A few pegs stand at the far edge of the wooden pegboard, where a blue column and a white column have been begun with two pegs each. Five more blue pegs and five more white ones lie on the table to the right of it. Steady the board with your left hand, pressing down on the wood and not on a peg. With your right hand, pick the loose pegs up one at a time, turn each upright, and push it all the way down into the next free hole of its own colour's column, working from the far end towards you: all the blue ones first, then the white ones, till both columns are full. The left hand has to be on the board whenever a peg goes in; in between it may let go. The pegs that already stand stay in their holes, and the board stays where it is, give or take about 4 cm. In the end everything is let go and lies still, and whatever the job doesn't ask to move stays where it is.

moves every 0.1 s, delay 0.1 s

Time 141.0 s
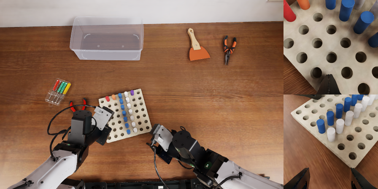C569 R510683272431562538551504586064 L466692291531580552585502447000

R506470496507498508530 L508468512512503495500
R507474497506498506518 L509466512512503495500
R506474497507498506500 L509465511513504495500
R501476500507497507500 L510470512511504495500
R498478501507497506500 L510472511510504495540
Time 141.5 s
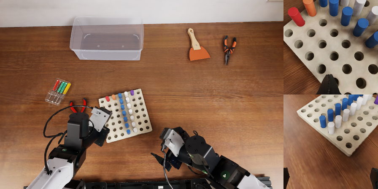C569 R515679269430560539551504586093 L466686292531576558585505448000

R497482501506498505500 L510473509510504495540
R497482501506498505500 L510470511511504495540
R497481502506498505500 L510471510511504495540
R497482502506498505500 L510474509509504495540
R495482503506498505500 L510474509510504495525
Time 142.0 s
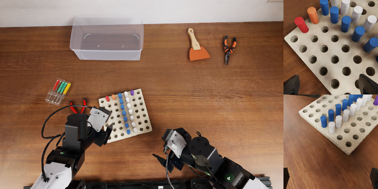C569 R517679268430560538551504586093 L466683292531573560585506448076

R495482504506498506500 L510474509510504496510
R495483504506498505500 L510475509509504496500
R495483504506498505500 L510478508508504496500
R495485503505499504500 L510480508507504496500
R496488503504499504500 L510479509507504496500
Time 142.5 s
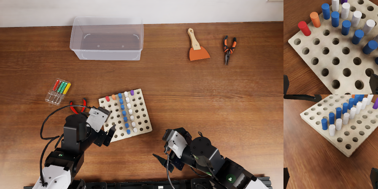C569 R516677268428558539550503587093 L466682292531572562586507449093

R497491503503500503500 L510480509507504496500
R498494502 L511479509508504495500
R499497501 L510480509507504496500
R499497501 L509484507505504496500
R499497501 L507488505503503497500
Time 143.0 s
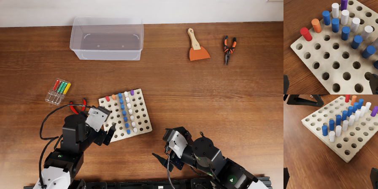C569 R515675269427555540549502587093 L466679293533569564585508448093

R499497501 L506490505503502498500
R500498501 L503492504502501499500
R500498501 L501496502
R500498501
hold
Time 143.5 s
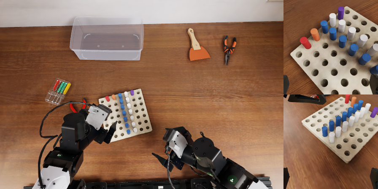C569 R515674269426554540549502587093 L468677294536567566584507447093

hold
hold
hold
hold
hold
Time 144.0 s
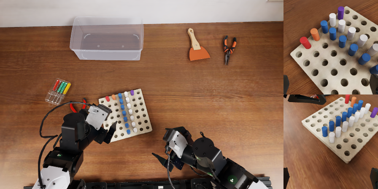C569 R515674269426554540549502587093 L468677294536567565584507447093

hold
hold
hold
hold
hold
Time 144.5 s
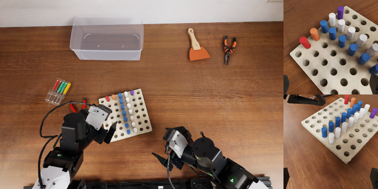C569 R515674269426554541549502587093 L468677294536567565584507447093

hold
hold
hold
hold
hold
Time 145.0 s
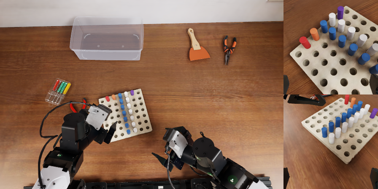C569 R515674269426554541549502587093 L468677294536567565584507447093

done
